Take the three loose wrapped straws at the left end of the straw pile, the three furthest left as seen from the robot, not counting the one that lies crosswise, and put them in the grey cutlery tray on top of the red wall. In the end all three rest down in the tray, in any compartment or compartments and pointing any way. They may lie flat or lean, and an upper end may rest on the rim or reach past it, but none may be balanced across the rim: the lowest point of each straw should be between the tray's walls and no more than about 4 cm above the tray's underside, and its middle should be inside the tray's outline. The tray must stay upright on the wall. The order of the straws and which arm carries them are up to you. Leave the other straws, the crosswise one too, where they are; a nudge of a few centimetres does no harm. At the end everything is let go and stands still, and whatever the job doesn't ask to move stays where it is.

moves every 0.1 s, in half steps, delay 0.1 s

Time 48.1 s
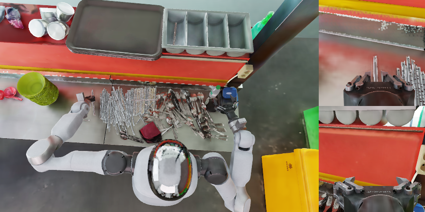C573 R600756349479525595597497522102e608768194 L374822373490579561598499517025e368709253

L496512510
L496510508
L498508506
L500504502500502500475
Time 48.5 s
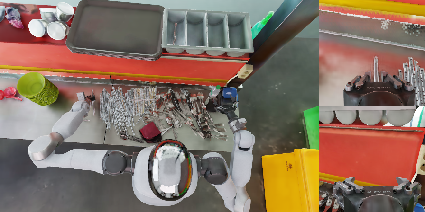C573 R600756349479525595597497522102e608768194 L373824374490579561598499518025e369709256

L500502500500502500475
L498500500500500502485
L498500500500500502494
L502500500500500500494
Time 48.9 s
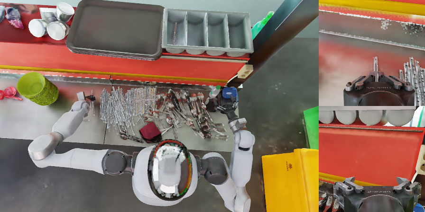C573 R600756349479525595597497522102e608768194 L373824374490579561599500517008e369709257

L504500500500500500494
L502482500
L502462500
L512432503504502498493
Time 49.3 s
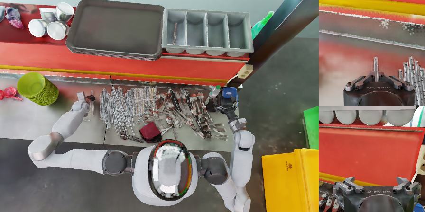C573 R600756349479525595597497522102e608768194 L373822374489579560599500517008e369709255

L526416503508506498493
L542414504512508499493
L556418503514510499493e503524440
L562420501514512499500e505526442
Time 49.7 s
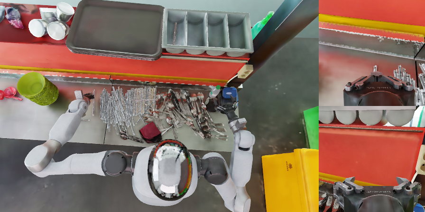C573 R600756349479525595597497522102e608768194 L378807374492576565599499513000e368710244

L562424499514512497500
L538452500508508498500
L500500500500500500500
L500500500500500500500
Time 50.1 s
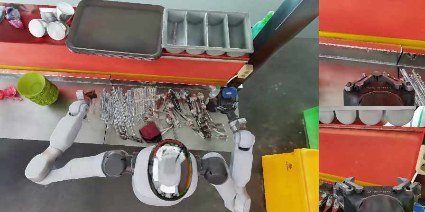C573 R600756349479525595597497522102e608768194 L386796374497571570600497507000e369714236

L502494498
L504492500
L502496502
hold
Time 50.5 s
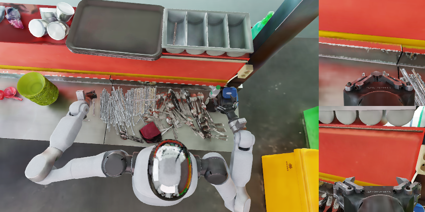C573 R600756349479525595597497522102e608768194 L387796374497571570600497507000e369714236

hold
L494508498498500500525
L488518493496500500525
L484526489496498502520
L483528487496498502506
L484528489494498502500
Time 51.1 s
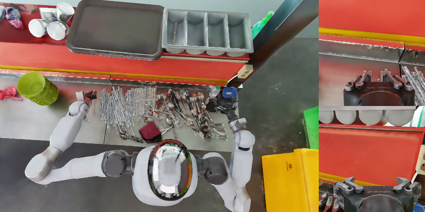C573 R600756349479525595597497522102e608768194 L385799372497572569600497507024e369714237

L482526491
L484524491496500502500
L484524489496500500500
L486522491496498500500
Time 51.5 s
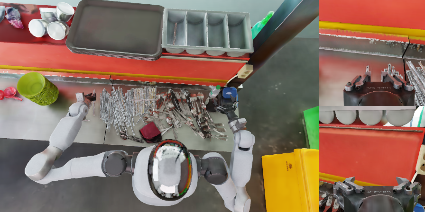C573 R600756349479525595597497522102e608768194 L383804371497574567600498507025e369713238

L486518493e498486510
L488516493496500502500e498486510
L488514495
L490514496
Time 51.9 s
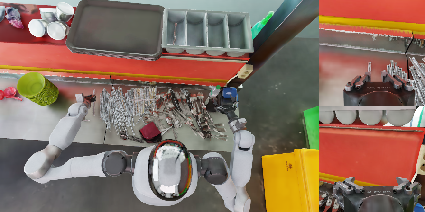C573 R600756349479525595597497522102e608768194 L381807369496576565600499507025e369711239

L490514494498498500500
L492512494
L492510496
L492512496498500502500
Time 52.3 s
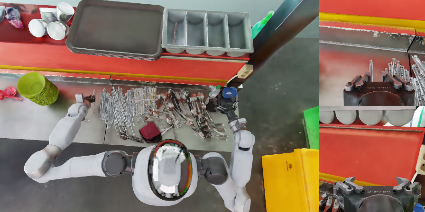C573 R600756349479525595597497522102e608768194 L380809368496576564600499508025e369711239

L492512496
L492510496498498500500
L492510496
L492510498498500500500
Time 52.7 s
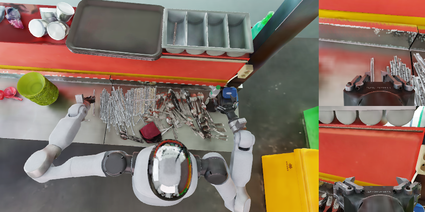C573 R600756349479525595597497522102e608768194 L379811368496577564600499508025e369711240

L492512496
L490512496496498502500
L492510496
L494508496
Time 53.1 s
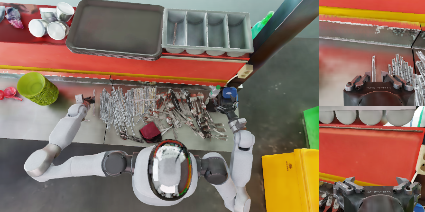C573 R600756349479525595597497522102e608768194 L378813367495578562600499509025e369711241

L492508496
L494506496
L494502498
L496502498
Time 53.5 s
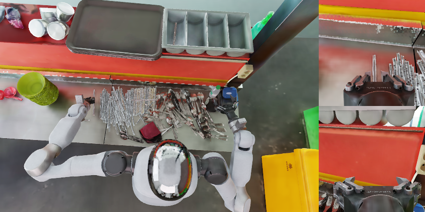C573 R600756349479525595597497522102e608768194 L377814367495578562600499509025e369711241

L496502498
L496502500
hold
hold
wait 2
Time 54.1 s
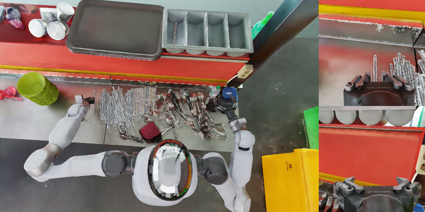C573 R600756349479525595597497522102e608768194 L377814367495578562600500509025e368711241

L500504502
L500506506
L500506506
L500506508
L500508506
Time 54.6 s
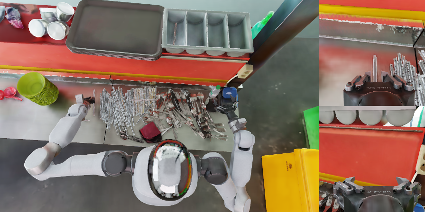C573 R600756349479525595597497522102e608768194 L377815368495578562600500509025e368710243

L498508506
L498508506
L498504506
L500504506498502500500
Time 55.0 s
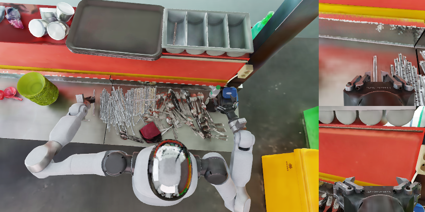C573 R600756349479525595597497522102e608768194 L377816369495578562600500509025e368710245

L500506506
L498508506
L498508506
L498506506
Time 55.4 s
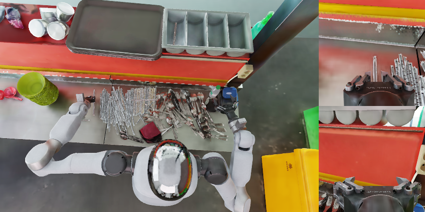C573 R600756349479525595597497522102e608768194 L377818370495579561600500508025e368710248

L498506506
L498508506
L500506506
L500506504
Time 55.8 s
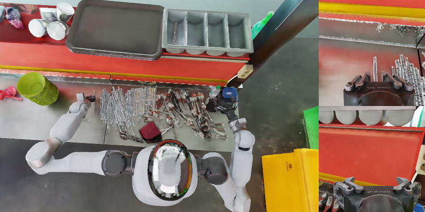C573 R600756349479525595597497522102e608768194 L377819372495579561600500508025e368709250

L500508502
L500510502
L500510502
L498510504
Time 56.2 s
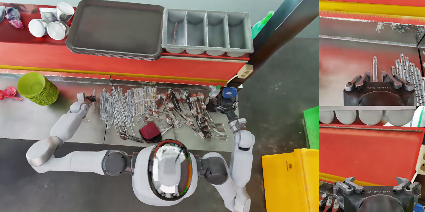C573 R600756349479525595597497522102e608768194 L377820372495579561600500508025e368709251

L498510504
L498508504
L500508502
L500506502
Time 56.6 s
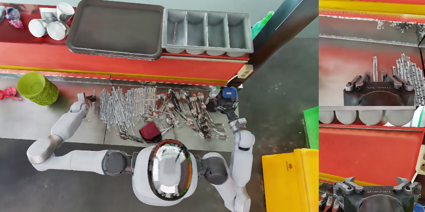C573 R600756349479525595597497522102e608768194 L376822373495579561600500508025e368709253

L500508502
L500508502
L500510502
L498510502
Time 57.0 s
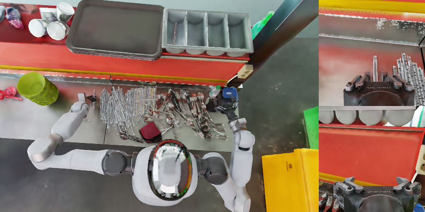C573 R600756349479525595597497522102e608768194 L376824374495579562600500508025e369709255

L498510502
L498512500
L500500500500500500500
L500500500
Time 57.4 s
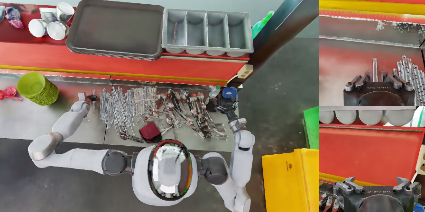C573 R600756349479525595597497522102e608768194 L376824375495578563600499508025e369709257

hold
hold
L500500500500500500475
L500500498500500500475
L500500500500500500485
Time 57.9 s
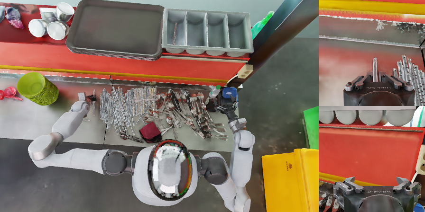C573 R600756349479525595597497522102e608768194 L376824375495578562600499508008e369709257

L500500500500500500493
L500500500500500500493
L500500500500500500493
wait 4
L500482500
L500464500
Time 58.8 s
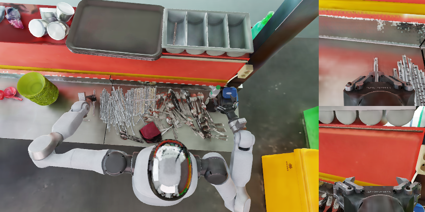C573 R600756349479525595597497522102e608768194 L376824375495578562600500508008e369709256

L512434505504502498493
L526416503508504498493
L542412504512506499493
L558418503514510497493
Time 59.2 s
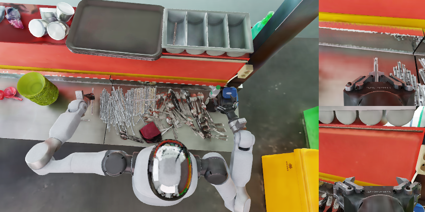C573 R600756349479525595597497522102e608768194 L378811375496577564600499507008e368710247

L564420501514512497493
L562420499514510497493
L540450502510506496493
L516482503
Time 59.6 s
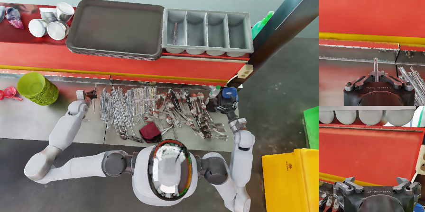C573 R600756349479525595597497522102e608768194 L388797374502571571600497500008e369712237

L502496500
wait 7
L514480501504504500493
L528462499506506498493
L552432498512510497493
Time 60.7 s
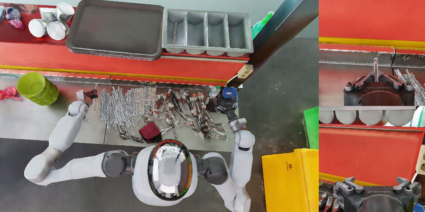C573 R600756349479525595597497522102e608768194 L392792374504568573600496498008e370713234

L566412497516512495493
L574404495516512495493
L574404495516512495493
L576402495516514495493e505496476
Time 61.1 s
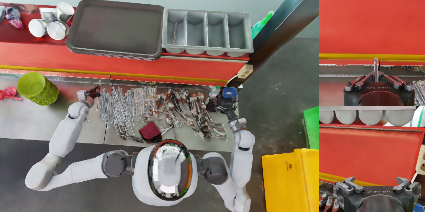C573 R600756349479525595597497522102e608768194 L403775374511560579599494491008e371715228

L574404495516514493493e505492480
L572406495516512493493
L570408493516512493493
L572404495516512493493
